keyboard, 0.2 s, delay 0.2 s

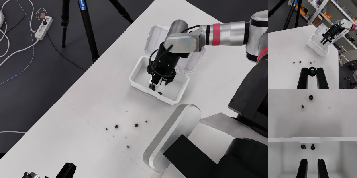R 105 817 304, -18 93 -33, -88 0 47, 18. L -202 668 -50, 36 30 88, 78 -61 -11, 14. Camera 940, 0 95 31, 100 0 0

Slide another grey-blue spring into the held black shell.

R> x1 L> d1 x14
